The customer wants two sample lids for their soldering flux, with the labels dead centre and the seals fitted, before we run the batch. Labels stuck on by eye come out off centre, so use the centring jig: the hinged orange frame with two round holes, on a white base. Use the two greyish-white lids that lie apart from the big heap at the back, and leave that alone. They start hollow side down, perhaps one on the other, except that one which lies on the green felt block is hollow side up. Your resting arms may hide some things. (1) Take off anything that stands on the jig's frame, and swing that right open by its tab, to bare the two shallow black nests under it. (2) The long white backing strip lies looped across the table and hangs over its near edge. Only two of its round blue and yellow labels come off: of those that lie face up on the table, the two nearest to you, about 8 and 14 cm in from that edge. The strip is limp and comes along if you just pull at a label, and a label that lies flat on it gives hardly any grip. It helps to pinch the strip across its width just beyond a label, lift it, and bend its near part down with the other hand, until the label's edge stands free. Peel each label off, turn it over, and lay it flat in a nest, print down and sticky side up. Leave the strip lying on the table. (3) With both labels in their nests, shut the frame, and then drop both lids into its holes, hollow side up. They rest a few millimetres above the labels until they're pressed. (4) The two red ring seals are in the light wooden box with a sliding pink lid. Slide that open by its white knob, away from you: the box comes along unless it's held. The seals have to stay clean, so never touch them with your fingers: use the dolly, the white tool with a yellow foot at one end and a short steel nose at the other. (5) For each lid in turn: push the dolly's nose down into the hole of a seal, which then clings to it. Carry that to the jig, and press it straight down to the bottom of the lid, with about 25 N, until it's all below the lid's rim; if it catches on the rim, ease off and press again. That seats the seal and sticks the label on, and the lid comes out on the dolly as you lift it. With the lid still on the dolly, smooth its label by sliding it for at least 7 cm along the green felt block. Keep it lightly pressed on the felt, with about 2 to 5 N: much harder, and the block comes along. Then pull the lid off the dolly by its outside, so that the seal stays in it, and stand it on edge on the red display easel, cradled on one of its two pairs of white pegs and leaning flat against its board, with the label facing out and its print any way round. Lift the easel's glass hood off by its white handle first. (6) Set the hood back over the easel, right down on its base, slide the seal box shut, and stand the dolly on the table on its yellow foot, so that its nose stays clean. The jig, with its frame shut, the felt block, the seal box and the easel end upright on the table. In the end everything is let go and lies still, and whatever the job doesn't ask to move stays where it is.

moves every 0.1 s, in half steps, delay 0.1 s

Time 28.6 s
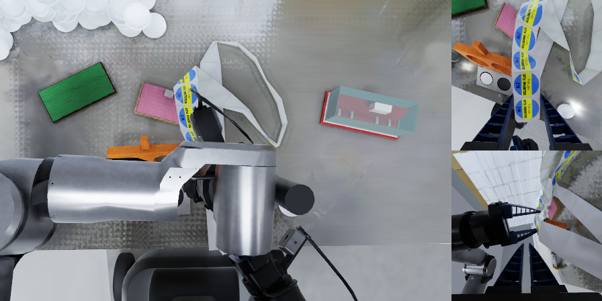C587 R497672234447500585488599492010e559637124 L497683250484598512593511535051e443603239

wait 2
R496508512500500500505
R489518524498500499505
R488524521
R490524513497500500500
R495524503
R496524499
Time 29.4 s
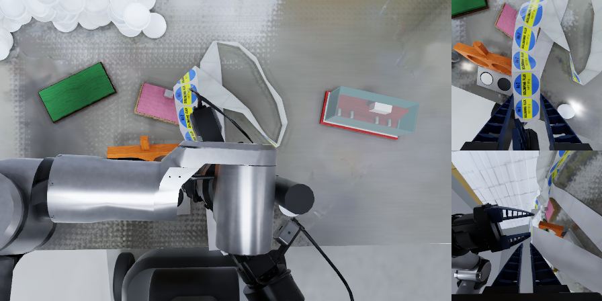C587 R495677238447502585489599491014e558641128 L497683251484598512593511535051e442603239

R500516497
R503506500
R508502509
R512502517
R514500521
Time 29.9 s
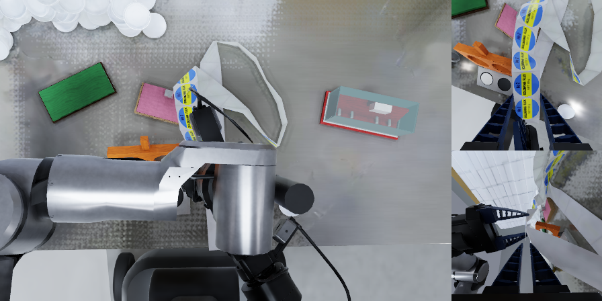C587 R495679238447502585488599491014e557642129 L496682251484598512593511535051e442603239

R512502520
R510502513
R507502508
R506502502500500500485
R504502501500500500485
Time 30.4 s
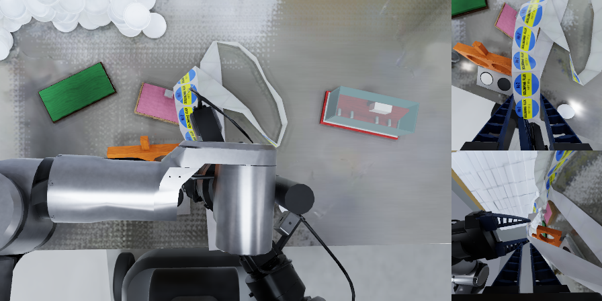C587 R497679242447502585489599491009e558643131 L497682250484598512593511535051e442603239

R503500500500500500495
hold
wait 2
R503490500
R506482499
R512480484
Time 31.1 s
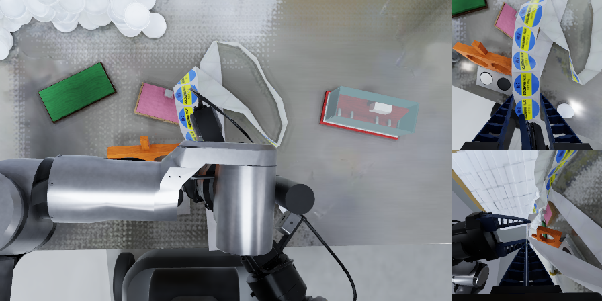C587 R497679242447502585489599491000e559643131 L497682250485598512593510535051e443603239

R521486470
R524492466
R523496467
R513498480
R506500492e511494499
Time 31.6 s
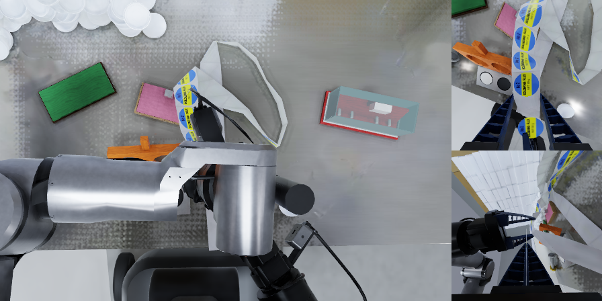C587 R502676236447502585489599491000e562638126 L497682250485598512593510535051e443603239

Re510498503
hold
hold
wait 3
R521500499
R544500496
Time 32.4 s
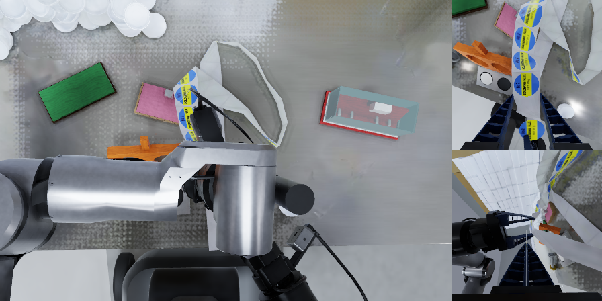C587 R502676235447502585489599491000e563637126 L497682250485598512593511535051e443603239

R561502494506498492500
R565504492514496485500 Le505480504
R548506494525492471500 L503514505500510500490e506486502
R528506497534488460500 L508526516500520500490
R514504498539484457500 L514544518500528497490
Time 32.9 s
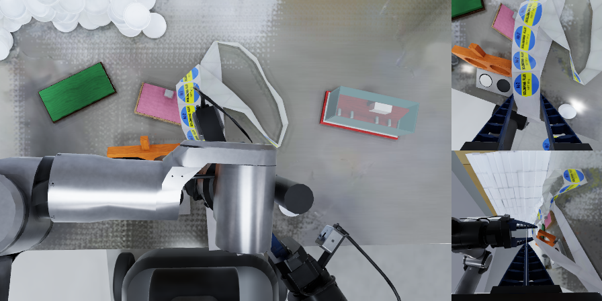C587 R514675234443498582504600505001e570635127 L497684251485598512595511530051e443602239

R511504499542484456500 L515554520500532497490
R511504499542484456500e501516518 L514556518500534497490
R512504501542486456500e502514517 L515556520500534497490
R513504503542486456500 L515556520500532497490
R510504500540484455500 L515556517500530497490
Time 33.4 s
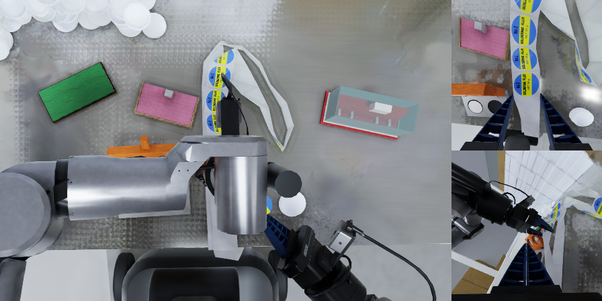C587 R516676233430495571538581544001e572638132 L501697257492598516600508499051e445607237

R511504499540484455500 L510548510500518500490
R510502497542484456500 L505542504500508500490
R510504500542484456500e506506512 L504534501
R510504500542484456500e505504509 L501528498
R512500501542486456500 L501516498
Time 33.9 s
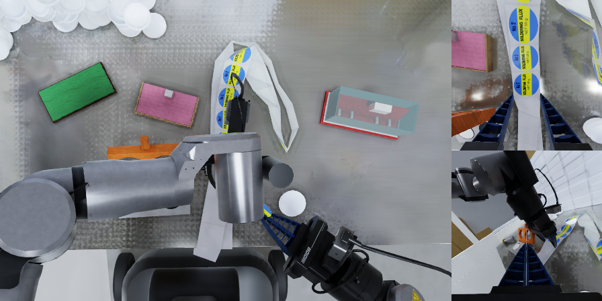C587 R518678232419501558554539575000e576639136 L503708259494598517599508487051e448613235

R510502497542486456500 L501508496
R510502497542484456500 L502504497498500499516
R510502497542484456500 L502502497498500499516
R510502500542484456500 L501500498500500500511
R510502497540484455500
